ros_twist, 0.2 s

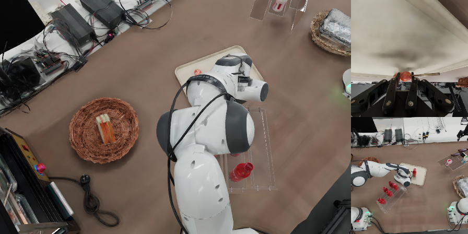R 511 -478 27, 77 9 -64, -12 99 0, 34. Camera 147 10 1018, 28 -26 -92, -66 -75 0

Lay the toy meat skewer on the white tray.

twist: {linear: {x: 0.000, y: -0.002, z: -0.001}, angular: {x: 0.00, y: 0.00, z: 0.00}}
gripper: {position: 0.000}
